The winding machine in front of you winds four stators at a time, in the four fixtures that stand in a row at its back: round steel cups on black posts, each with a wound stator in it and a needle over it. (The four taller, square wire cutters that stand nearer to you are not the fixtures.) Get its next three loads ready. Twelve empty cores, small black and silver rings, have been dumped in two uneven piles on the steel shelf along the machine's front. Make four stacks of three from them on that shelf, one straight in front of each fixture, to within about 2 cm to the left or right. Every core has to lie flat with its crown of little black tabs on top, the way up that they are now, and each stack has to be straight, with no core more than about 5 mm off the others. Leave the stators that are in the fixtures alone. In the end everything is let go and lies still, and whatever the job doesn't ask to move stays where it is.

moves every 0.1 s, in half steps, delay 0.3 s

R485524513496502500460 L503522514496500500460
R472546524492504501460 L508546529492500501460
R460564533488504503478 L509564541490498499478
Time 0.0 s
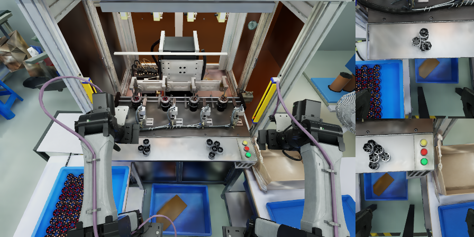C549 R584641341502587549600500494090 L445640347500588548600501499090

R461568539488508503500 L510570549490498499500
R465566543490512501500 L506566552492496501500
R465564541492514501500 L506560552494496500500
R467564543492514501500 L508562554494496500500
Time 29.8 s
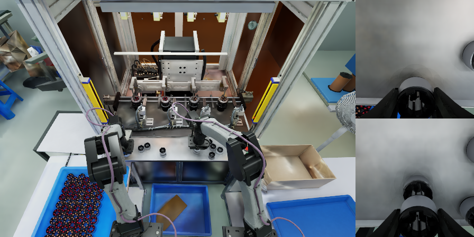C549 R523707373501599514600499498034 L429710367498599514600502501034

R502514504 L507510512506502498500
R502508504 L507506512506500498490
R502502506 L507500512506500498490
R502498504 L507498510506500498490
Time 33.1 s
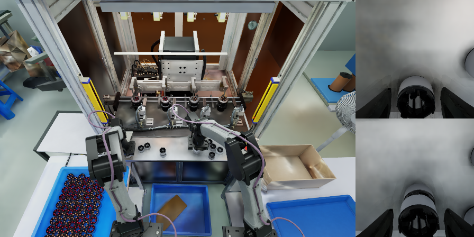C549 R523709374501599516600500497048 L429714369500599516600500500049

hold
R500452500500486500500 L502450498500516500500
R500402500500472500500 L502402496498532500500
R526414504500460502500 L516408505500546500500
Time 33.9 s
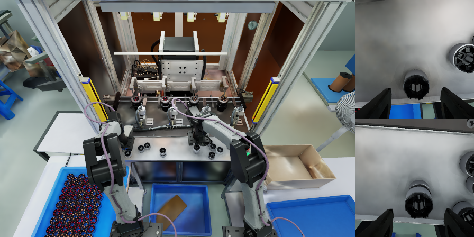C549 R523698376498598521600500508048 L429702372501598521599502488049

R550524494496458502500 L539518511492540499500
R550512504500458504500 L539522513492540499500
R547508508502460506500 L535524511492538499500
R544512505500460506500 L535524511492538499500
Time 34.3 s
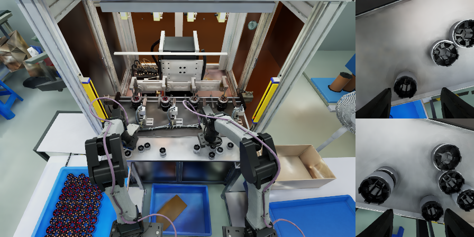C549 R537701373498599515597498523048 L435701372504598519595502469049

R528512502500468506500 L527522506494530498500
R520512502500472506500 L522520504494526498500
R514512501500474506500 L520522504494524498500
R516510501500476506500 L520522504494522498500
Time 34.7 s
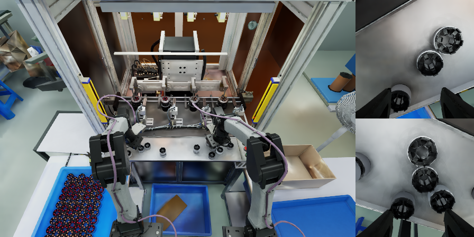C549 R546703374496599514593499536048 L440702374507598517589502455049

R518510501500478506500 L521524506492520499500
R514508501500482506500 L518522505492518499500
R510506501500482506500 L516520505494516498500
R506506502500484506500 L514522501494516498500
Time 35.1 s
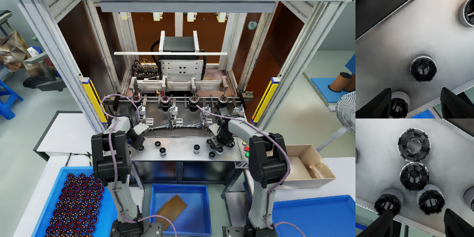C549 R551705374494599513589499546048 L442702375508598517584502446049

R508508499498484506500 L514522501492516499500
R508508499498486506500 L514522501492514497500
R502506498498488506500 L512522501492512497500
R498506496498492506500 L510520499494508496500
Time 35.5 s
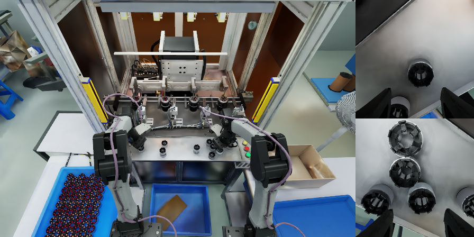C549 R554706374493599514586499551048 L444703376509598516581503441049

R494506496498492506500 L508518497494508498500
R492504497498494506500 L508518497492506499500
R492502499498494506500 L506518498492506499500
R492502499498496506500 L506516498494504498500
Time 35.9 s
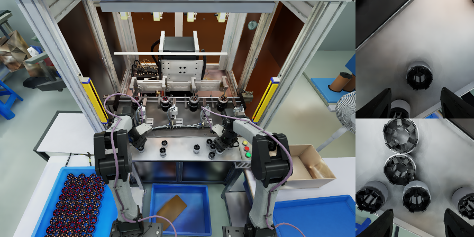C549 R555706374493599513584499553048 L445703377510598516579502438049

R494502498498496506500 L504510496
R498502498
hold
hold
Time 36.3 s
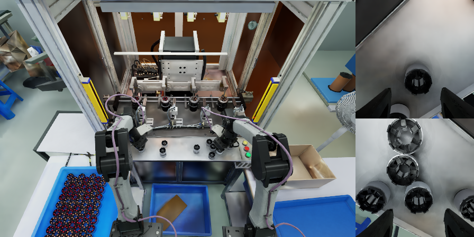C549 R554706374491599513584500555048 L445705377510599513577500437049

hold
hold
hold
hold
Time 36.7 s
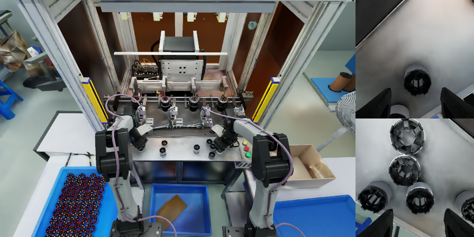C549 R554706374489599513583502556048 L445705377511599513577500436049

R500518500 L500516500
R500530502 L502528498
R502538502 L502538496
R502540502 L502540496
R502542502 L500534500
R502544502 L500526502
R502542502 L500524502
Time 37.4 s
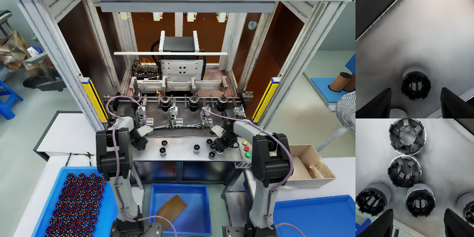C549 R554708374489598514583501556048 L446708376511599512577499436049

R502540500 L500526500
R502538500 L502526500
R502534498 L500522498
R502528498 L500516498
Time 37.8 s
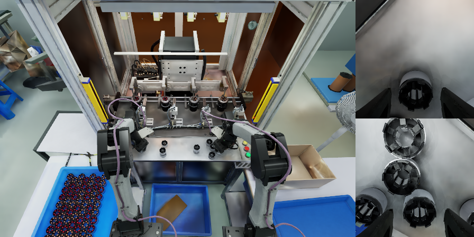C549 R554711374489598514583501556048 L446712376511599512577500436049

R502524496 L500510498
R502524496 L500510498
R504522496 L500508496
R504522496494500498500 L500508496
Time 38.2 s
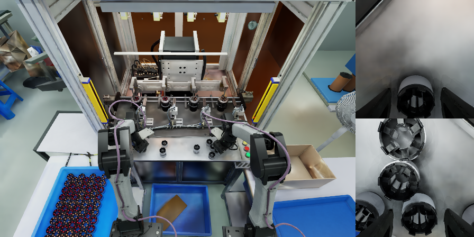C549 R554713375489598515583501556048 L446714377511599513577500436049

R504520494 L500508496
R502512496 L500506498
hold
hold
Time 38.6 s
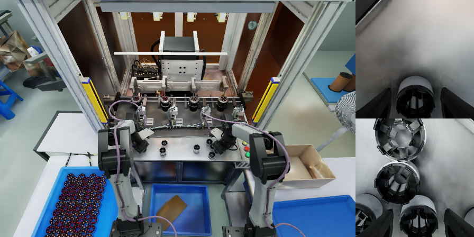C549 R554715374489598513583502556048 L446714376511599513577500436049

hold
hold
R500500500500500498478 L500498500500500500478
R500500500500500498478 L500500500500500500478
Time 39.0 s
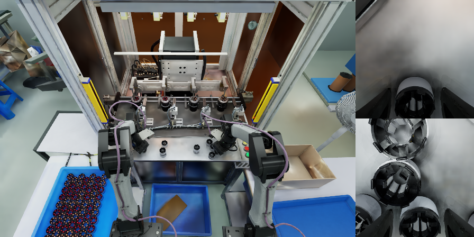C549 R554716374489599512583502556048 L446715376511599513577500436049

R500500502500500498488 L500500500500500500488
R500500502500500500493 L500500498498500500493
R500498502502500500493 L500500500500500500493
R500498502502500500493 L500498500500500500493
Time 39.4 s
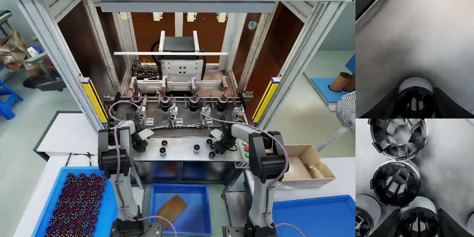C549 R554716374489599513583502556034 L446715376511599513577500436034

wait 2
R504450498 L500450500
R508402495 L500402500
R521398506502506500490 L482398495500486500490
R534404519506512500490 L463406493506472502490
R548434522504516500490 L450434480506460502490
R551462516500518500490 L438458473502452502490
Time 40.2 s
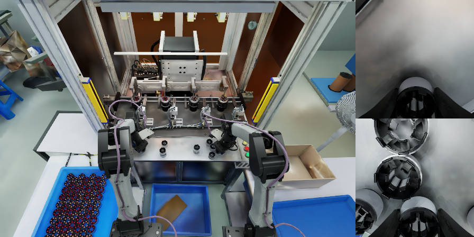C549 R555715373490599510583503556034 L446714375511599510577498436034

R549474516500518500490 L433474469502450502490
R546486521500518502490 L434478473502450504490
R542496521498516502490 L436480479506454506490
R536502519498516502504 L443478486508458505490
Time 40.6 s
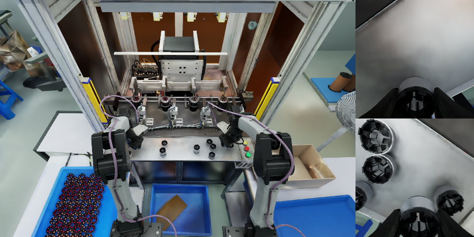C549 R561704378491599514586501551034 L442704374510599513585498448034

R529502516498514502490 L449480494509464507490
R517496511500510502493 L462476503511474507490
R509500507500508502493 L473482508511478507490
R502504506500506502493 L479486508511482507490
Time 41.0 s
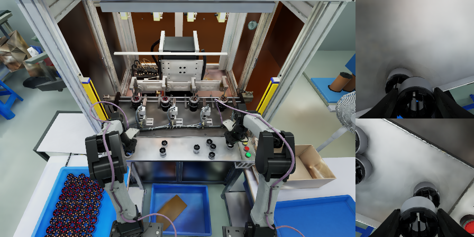C549 R568705381492599515590501544034 L433706368508599511595495471034

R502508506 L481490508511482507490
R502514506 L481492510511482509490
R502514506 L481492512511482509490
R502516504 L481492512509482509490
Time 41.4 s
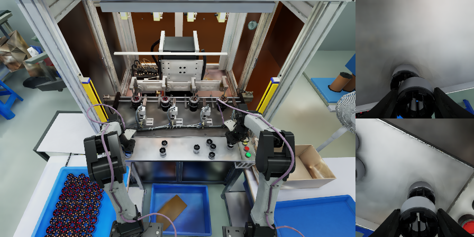C549 R570706381492599514591501542034 L432708367507599512598496480034

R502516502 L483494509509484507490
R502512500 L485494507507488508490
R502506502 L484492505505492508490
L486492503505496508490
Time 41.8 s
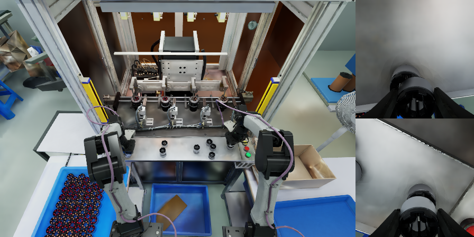C549 R570707381492599514591501542034 L431709368506599514599496486034

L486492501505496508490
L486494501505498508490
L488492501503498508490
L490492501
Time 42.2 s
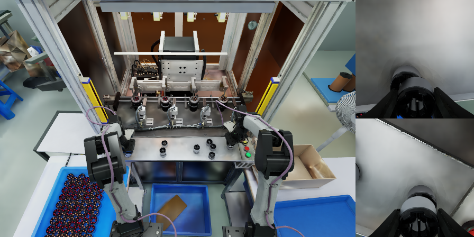C549 R570709381492599514591501542034 L431709368505599515599496490034

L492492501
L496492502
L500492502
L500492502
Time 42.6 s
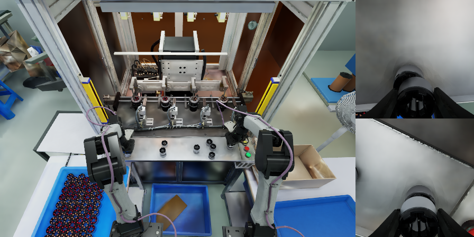C549 R570709381492599514592501540034 L430709368502599516600499491034

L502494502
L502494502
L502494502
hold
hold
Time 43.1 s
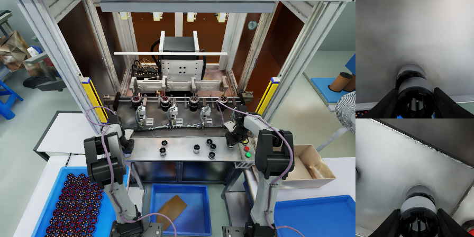C549 R570709381492599514592502540034 L429709368501599516600500491034

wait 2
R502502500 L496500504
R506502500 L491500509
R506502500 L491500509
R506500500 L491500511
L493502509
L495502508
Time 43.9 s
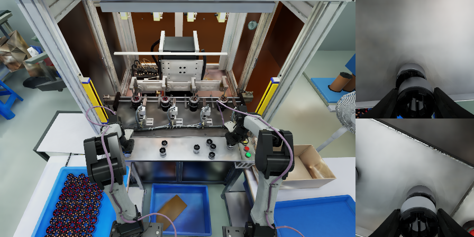C549 R570709381492599514592502540034 L429708368501599516600500492034

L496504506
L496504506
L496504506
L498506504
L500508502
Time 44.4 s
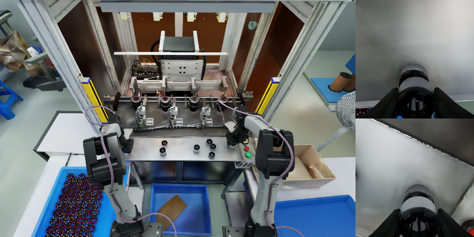C549 R571709381492599514592502539034 L429708368501599516600501492034

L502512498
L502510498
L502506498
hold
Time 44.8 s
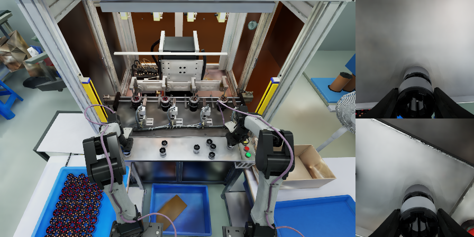C549 R571709381492599514592502540034 L428707370500598517600501492034

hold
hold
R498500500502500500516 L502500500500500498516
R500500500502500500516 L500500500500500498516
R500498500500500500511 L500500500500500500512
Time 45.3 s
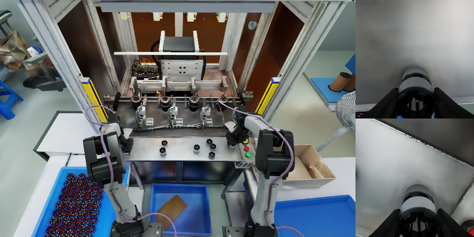C549 R571709381492599514592502540034 L428708369501599516600501491034

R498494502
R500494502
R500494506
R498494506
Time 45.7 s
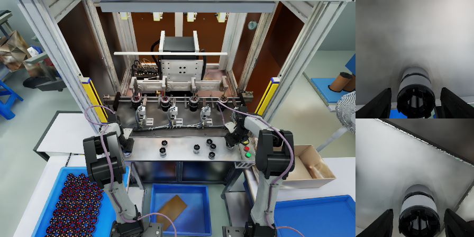C549 R571710381492599514592502540048 L428708369502599516600500491049

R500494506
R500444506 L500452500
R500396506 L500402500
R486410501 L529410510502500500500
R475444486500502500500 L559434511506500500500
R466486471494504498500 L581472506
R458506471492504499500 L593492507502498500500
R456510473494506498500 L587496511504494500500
